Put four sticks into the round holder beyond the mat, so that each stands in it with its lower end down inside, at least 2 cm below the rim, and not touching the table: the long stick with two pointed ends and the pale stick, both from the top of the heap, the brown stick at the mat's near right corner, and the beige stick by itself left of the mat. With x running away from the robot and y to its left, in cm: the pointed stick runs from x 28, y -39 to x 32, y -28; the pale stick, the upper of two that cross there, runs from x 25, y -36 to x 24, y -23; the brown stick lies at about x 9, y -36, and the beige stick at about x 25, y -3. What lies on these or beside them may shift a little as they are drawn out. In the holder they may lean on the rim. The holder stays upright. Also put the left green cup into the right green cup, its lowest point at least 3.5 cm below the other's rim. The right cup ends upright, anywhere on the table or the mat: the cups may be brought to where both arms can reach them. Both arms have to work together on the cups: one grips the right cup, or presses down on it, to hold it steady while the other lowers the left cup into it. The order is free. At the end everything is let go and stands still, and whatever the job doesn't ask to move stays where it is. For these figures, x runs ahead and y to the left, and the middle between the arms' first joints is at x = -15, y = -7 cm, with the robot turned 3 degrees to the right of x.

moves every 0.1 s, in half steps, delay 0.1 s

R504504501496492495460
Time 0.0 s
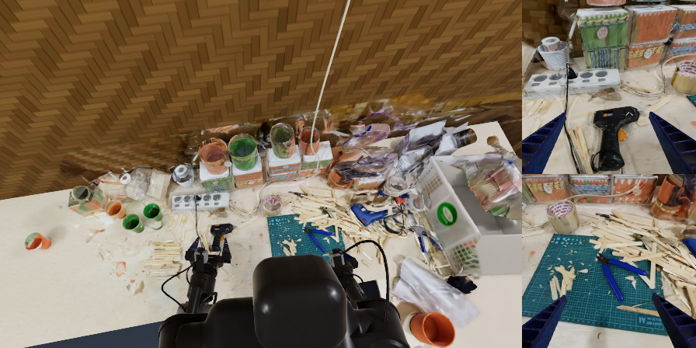C565 R561794305479558579597501525104e592730191 L453798321507528596600498493103e446748194

R508508503492484490460
R514508508491476484460
R516508509489472480460
R516510509488470479470
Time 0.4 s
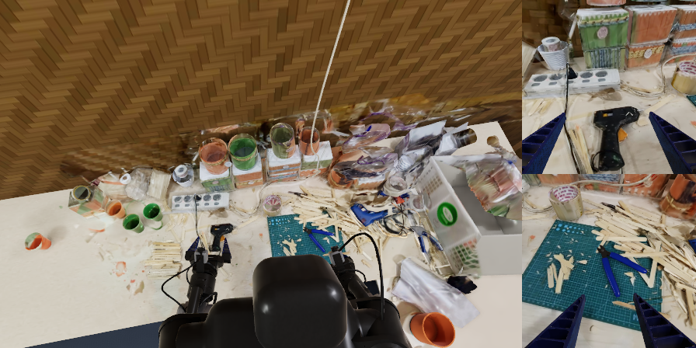C565 R563797305474566571592494539043e602730198 L453798321507528596600498493103e446748194

R513510509488468479486
R516512509488468479500
R516512509488470479500
R516514509488470479500
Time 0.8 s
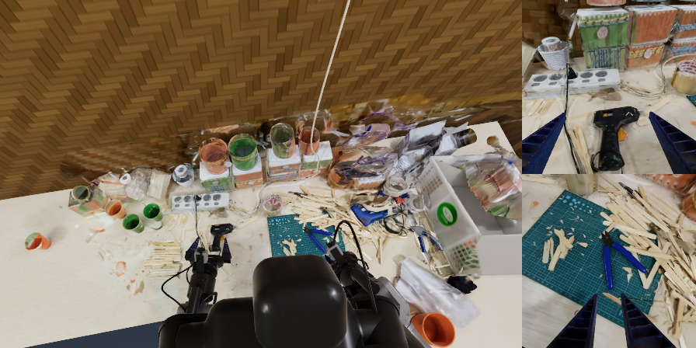C565 R566800306470576557579486560030e617728213 L453798321507528596600498493103e446748194

R514516508487470481500
R515518506485470480500
R514518505486468478500
R511518505488468479500
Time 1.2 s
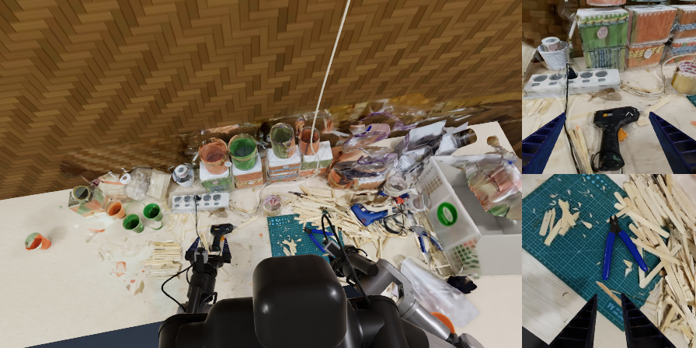C565 R569803307471586542561483577030e626726228 L453798321507528596600498493103e446748194

R512520504487470481500
R512520504487470481500
R511518505487470481500
R509520504485470480500
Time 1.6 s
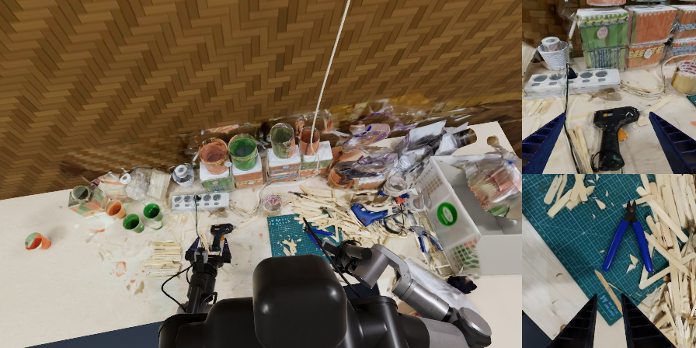C565 R571807307475593527540485590030e628725243 L453798321507528596600498493103e446748194

R511520505486470478500
R509520504488470479500
R506520502487470481500
R504520501485472482500
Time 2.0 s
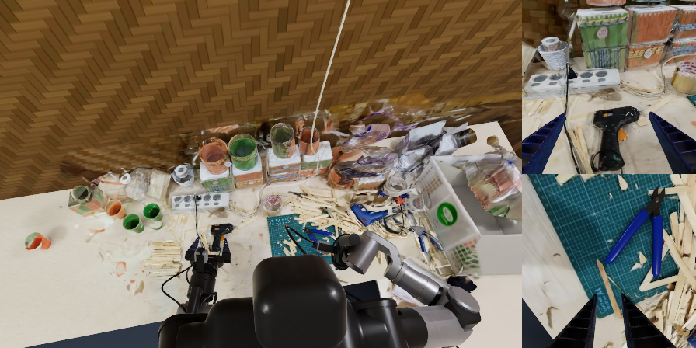C565 R573811308486598513517490598030e626728255 L453798321507528596600498493103e446748194

R503518502489478485500
R503516502492482487500
R502508501495490494500
R503506502495490494500
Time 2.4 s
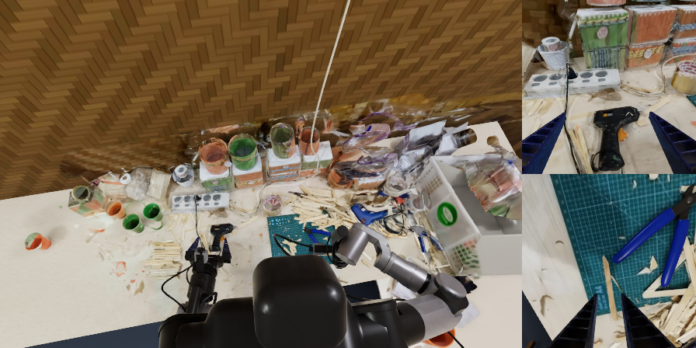C565 R574814308493600505504495600030e622730262 L453798321507528596600498493103e446748194

R504510501494486491500
R502512501492486490500
R503512500492486490500
R502508501496492495500
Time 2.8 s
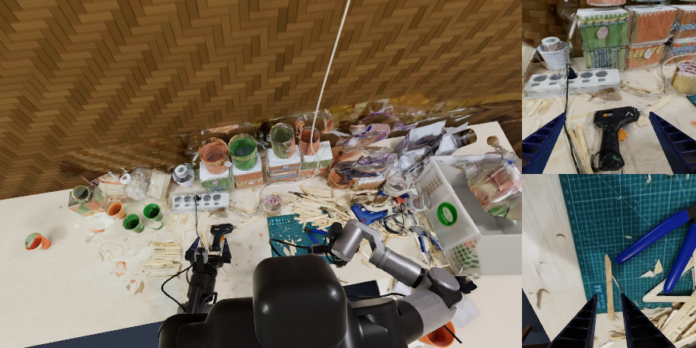C565 R574816308499600500494500600030e620731266 L453798321507528596600498493103e446748194

hold
hold
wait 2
R500504500
R500510500
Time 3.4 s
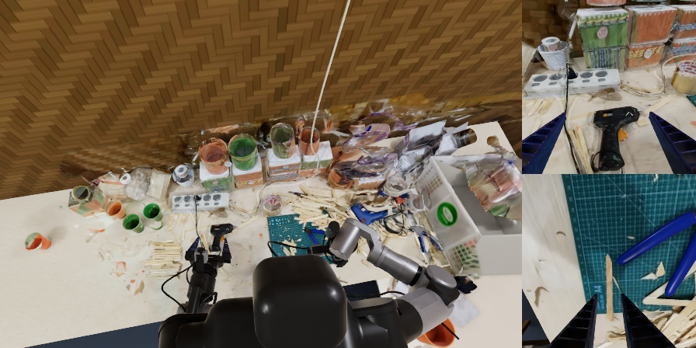C565 R575816308500600500493500600030e619732267 L453798321507528596600498493103e446748194

R500512500
R501512498
R503512500
R502514497
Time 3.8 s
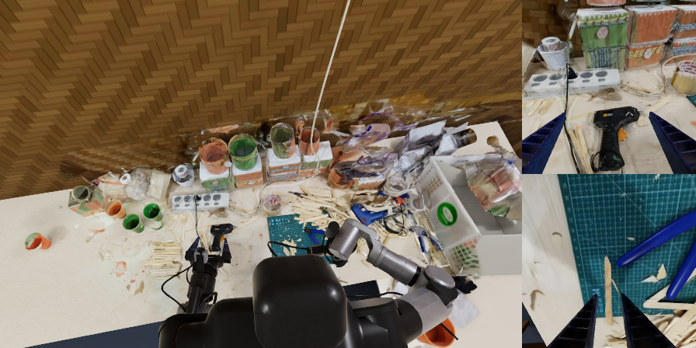C565 R575819308500600500493500600030e619733267 L453798321507528596600498493103e446748194

R502510497
R500508497
R500506500
R500508500
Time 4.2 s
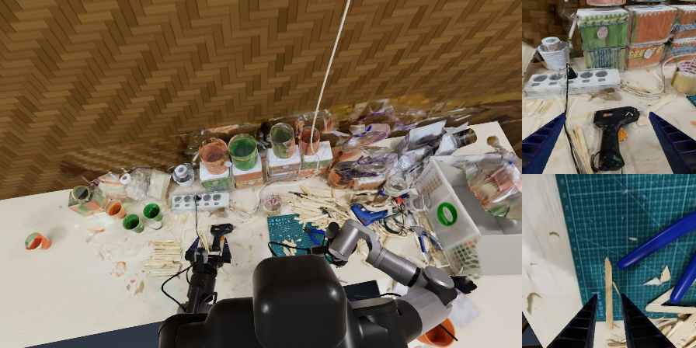C565 R575820308500600500493500600030e618733266 L453798321507528596600498493103e446748194

R500508500
R500508497
R500508497
R500500500
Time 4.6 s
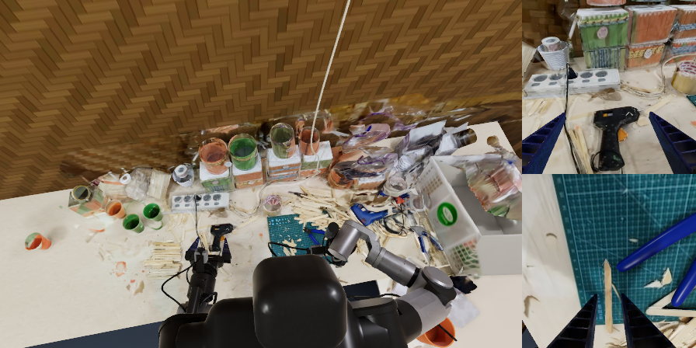C565 R575821308500600500493500600029e618734266 L453798321507528596600498493103e446748194

hold
R500498500
hold
R500502500500500500495
R500504500500500500495
R500502500500500500494
R500502497500500500494
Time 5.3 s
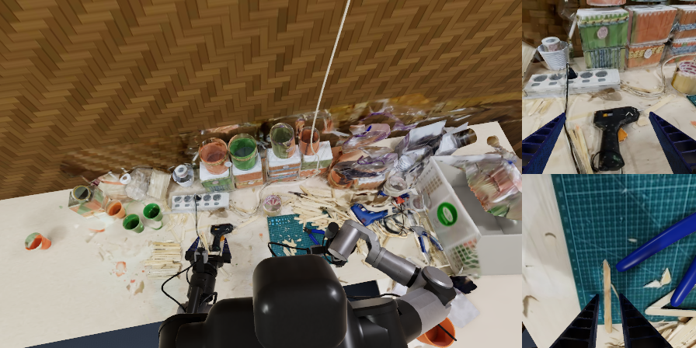C565 R575821309500600500493500600025e618734266 L453798321507528596600498493103e446748194

R500502497500500500494
R500502497500500500494
R500502497500500500494
R500502497500500500494
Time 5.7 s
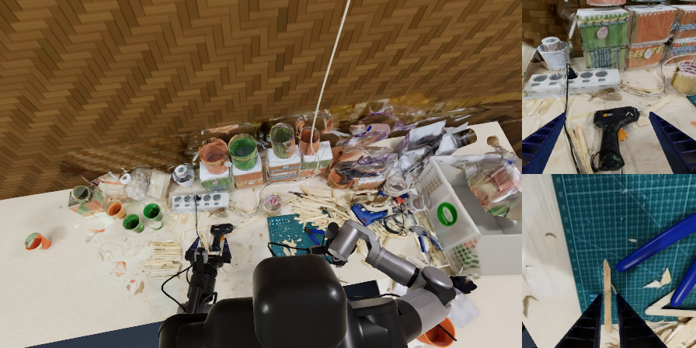C565 R575821308500600500493500600017e618734266 L453798321507528596600498493103e446748194

R501502498500500500494
R501502498500500500494
R501502498500502500495
R501502498500502500495
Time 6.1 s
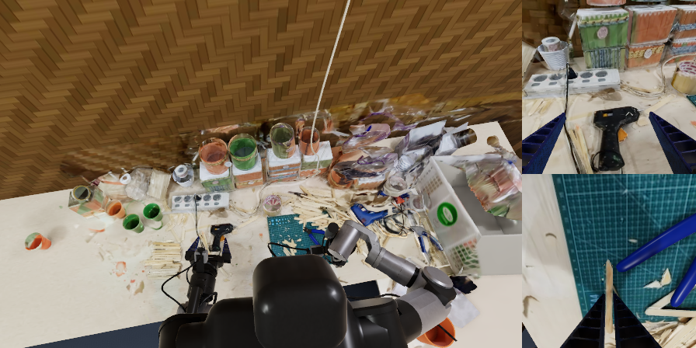C565 R575821308500600500493500600010e618734266 L453798321507528596600498493103e446748194

R501502498500500500495
R501502498500500500495
R501502498500500500495
R500474500500500500493
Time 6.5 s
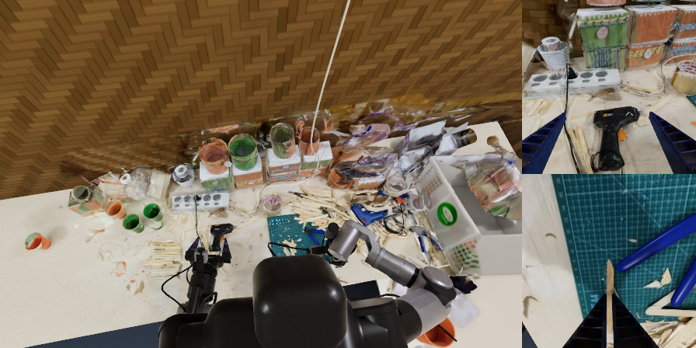C565 R575821308500600500493500600008e619733266 L453798321507528596600498493103e446748194

R497448500
R478428521506512509493
R458424536511522515493
R451444546516528519493
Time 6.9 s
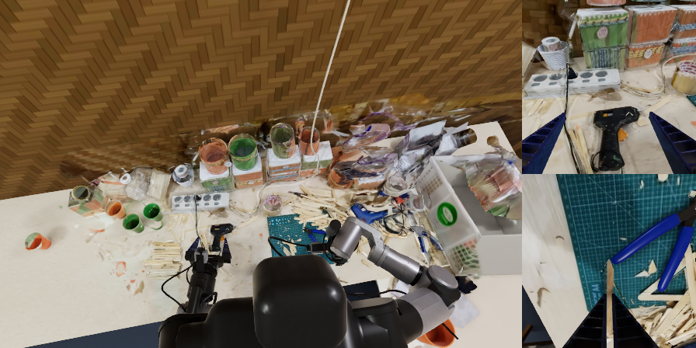C565 R571810311495600503502497600008e619732267 L453798321507528596600498493103e446748194

R446464545516528519493
R446476543515530520493
R444476546517530521493
R446476545515530520493
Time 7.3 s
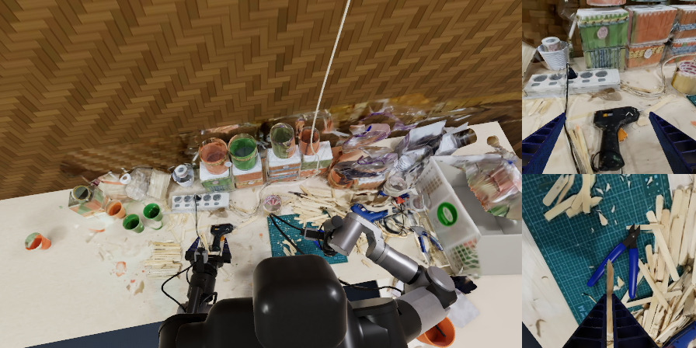C565 R561804321484597517525487596008e617735267 L453798321507528596600498493103e446748194

R446476543515528520493
R446476545515528520493
R446476543515530520493
R446476543515530520493
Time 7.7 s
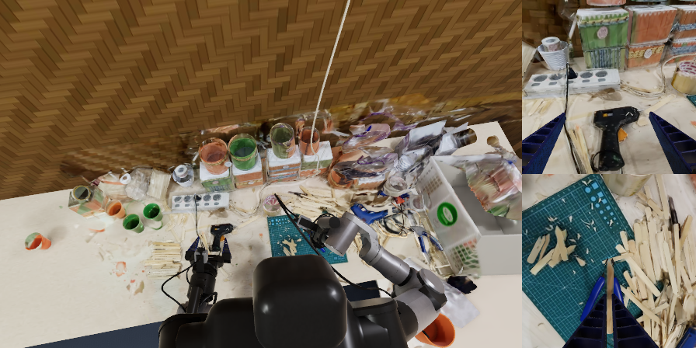C565 R550800330476592532547482586008e611740266 L453798321507528596600498493103e446748194

R444476542515530520493
R446476543515530520493
R446476543515528520493
R447476541515528520493
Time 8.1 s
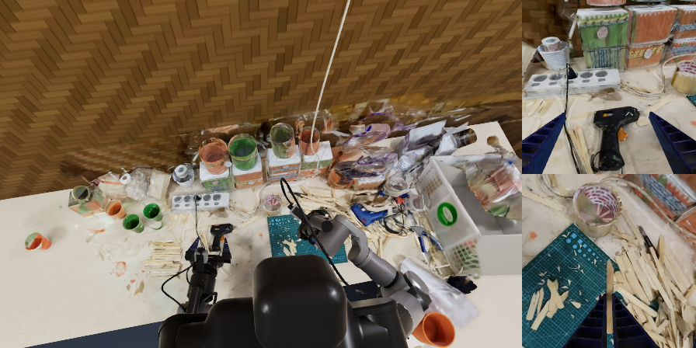C565 R539795339472583548568481571008e603747265 L453798321507528596600498493103e446748194

R447478541513530519493
R447482541513530519493
R446484543515528520493
R447490541513528519493
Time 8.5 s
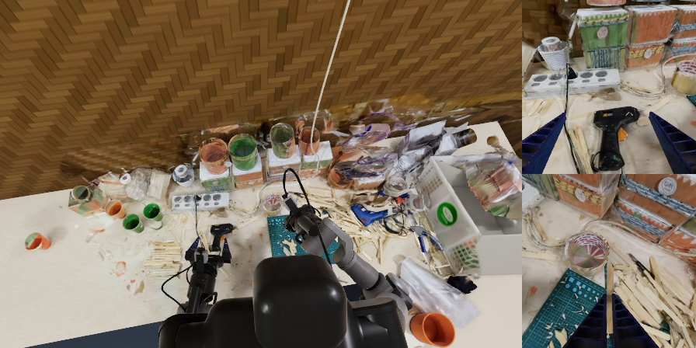C565 R529790349473573563584485552008e591753264 L453798321507528596600498493103e446748194

R445494540513530519493
R449498538512528518493
R457502531509522516493e460504511
R467502526508518513493e479498520
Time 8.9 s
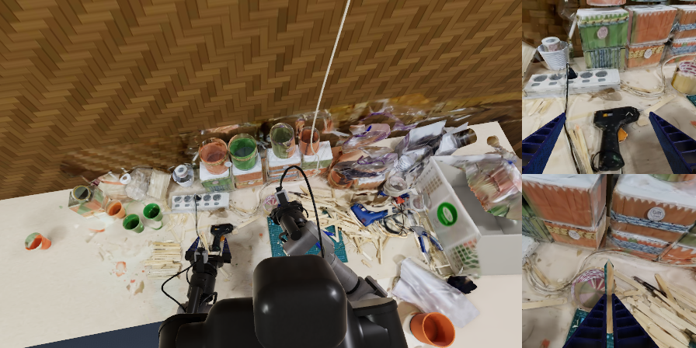C565 R519790356478564574594494533008e580757263 L453798321507528596600498493103e446748194

R481500516507508505493
R483504510505506503493
R484502516504510505493
R482502512503508507493e494492523
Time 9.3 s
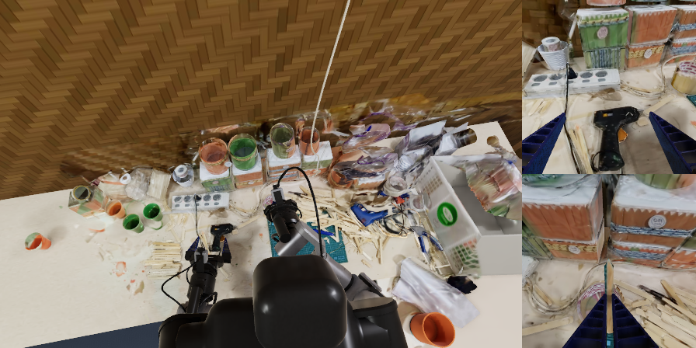C565 R515790360481560578596496526008e577757266 L453798321507528596600498493103e446748194

R486500512504508505493e505490528
R490500510503504502493
R488502506503504502493
R491500509503506502493
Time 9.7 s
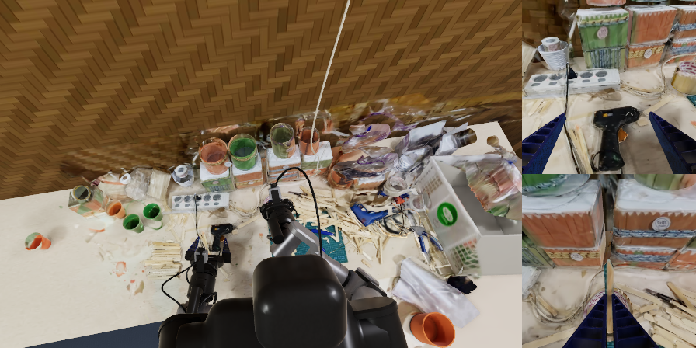C565 R513790362483557581598498521008e575756269 L453798321507528596600498493103e446748194

R490502508502504504493e503490524
R491500509502504504493e508488530
R497500505
hold
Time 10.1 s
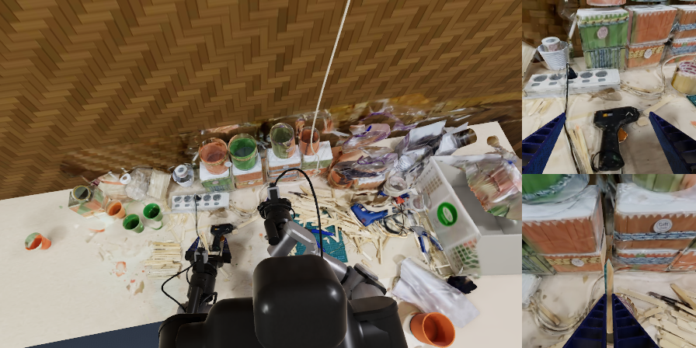C565 R511790363484555582598500519008e575755271 L453798321507528596600498493103e446748194

hold
hold
R500522500
R500542500
R501550498
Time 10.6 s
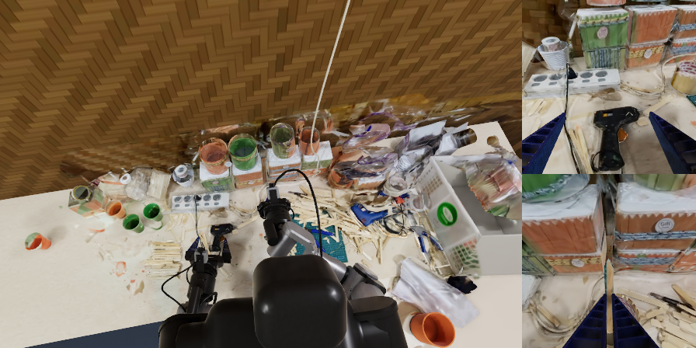C565 R511794363484555582598500519008e575755272 L453798321507528596600498493103e446748194

R501528498e508494510
R501522498e509492516
R500520500
R500524500
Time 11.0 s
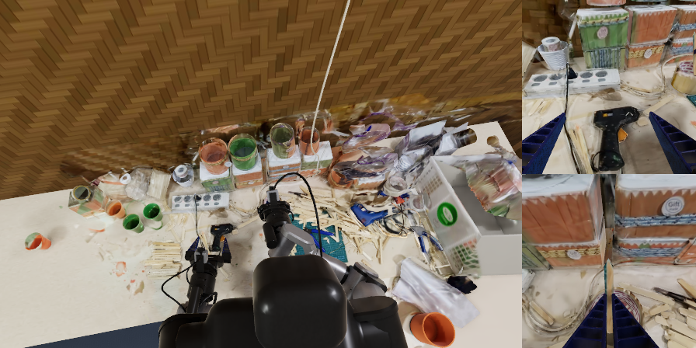C565 R511799363484555582598500519008e576754272 L453798321507528596600498493103e446748194

R500518500
R500516497
R500514497e505494513
R500514497e507492517
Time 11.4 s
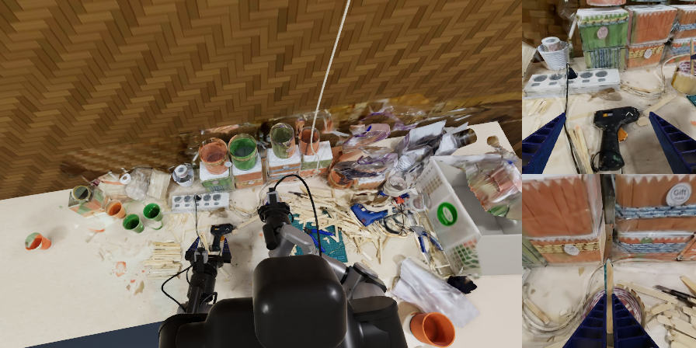C565 R511803363484555582598501518008e576754272 L453798321507528596600498493103e446748194

R502512501
R500512500
R500508500
hold
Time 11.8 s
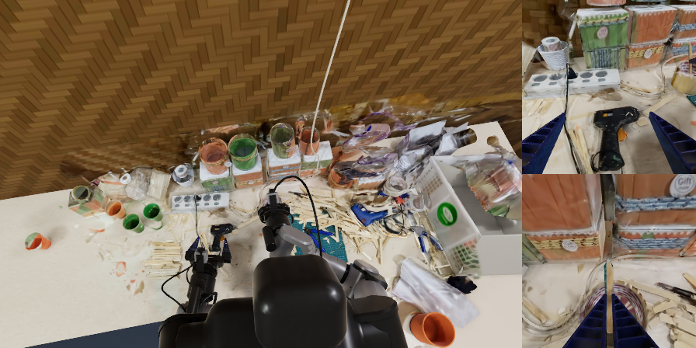C565 R511805363485556582598500519008e577754274 L453798321507528596600498493103e446748194

hold
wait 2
R500500500500500500517
R500500500500500500517
R500500500500500500513
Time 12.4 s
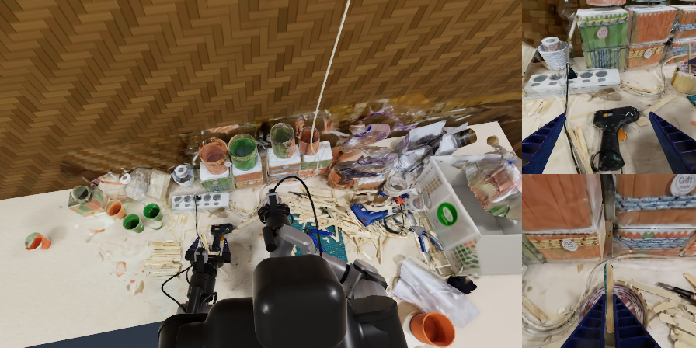C565 R511805363484555582598500519022e577754274 L453798321507528596600498493103e446748194

hold
hold
hold
R502490490495508504500
